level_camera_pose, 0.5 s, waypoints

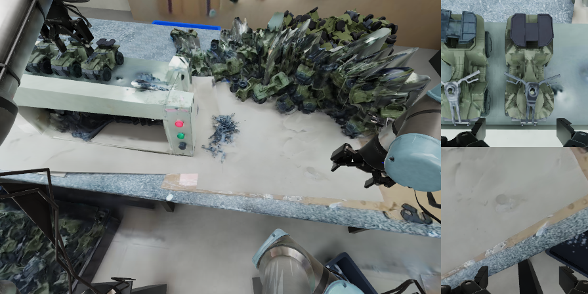R 384 512 231, 0 100 0, 84 0 -54, 88. L -457 386 604, 0 100 -1, 99 0 -14, 88. Camera 753, 2 84 54, 100 -3 0
R596628308500600500584500446088 L386596401500600499599500486088

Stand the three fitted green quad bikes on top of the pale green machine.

L385595400500600501599500486088
